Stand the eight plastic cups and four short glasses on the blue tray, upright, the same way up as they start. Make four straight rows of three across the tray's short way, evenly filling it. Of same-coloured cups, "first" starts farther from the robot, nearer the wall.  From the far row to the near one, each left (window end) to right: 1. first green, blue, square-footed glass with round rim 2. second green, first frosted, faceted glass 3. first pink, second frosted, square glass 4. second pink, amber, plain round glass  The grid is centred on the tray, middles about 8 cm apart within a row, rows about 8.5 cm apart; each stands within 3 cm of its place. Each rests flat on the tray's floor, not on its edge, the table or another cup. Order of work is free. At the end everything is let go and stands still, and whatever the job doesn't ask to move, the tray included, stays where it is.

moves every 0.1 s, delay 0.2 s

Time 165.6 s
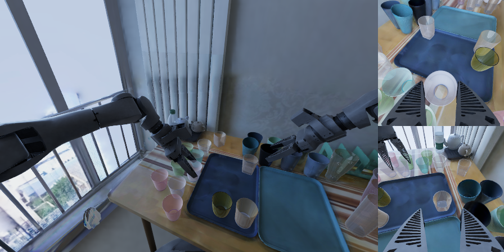C530 R586608381449579535557501582089e630555270 L509622376557582500502499400080e407538315 E500530

L559496503500494500500
L561498503500493500500
L560500502500494500500
L558500501499495500500
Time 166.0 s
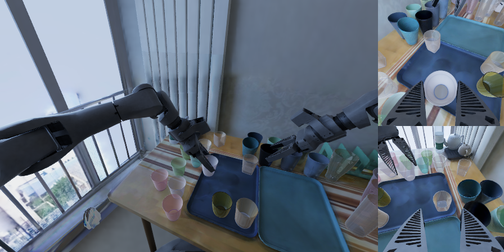C530 R586608381449579535557501582089e630555270 L529619379557582507512500401080e418539321 E500530

L544500500499497500500
L531499499
L515499501
L505499502
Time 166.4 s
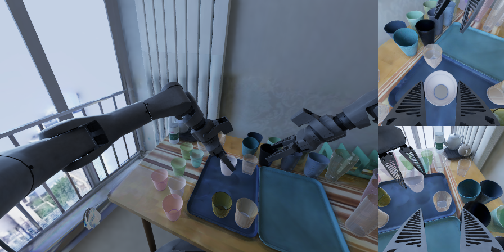C530 R586608381449579535557501582089e630555270 L547619379556582509516499401080e432542326 E500530

L499500503
L499500503
L499500503
L499499503
L499499502
L499500502
hold
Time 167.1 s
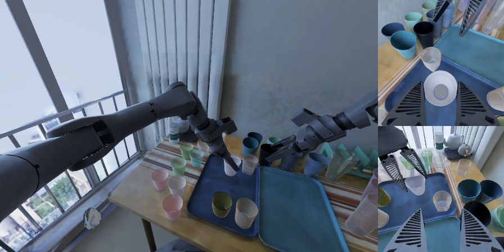C530 R586608381449579535557501582089e630555270 L548619379557582509516499401080e434542326 E500530

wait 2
L499509500500499500508
L498518500
L499522498
L499522499
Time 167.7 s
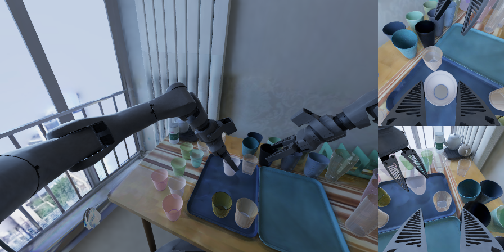C530 R586608381449579535557501582089e630555270 L548622380556582510517500401080e434543326 E500530

Re497507500 L499516500
Re497508500 L499511500
R498502498 L500506500
L500504500
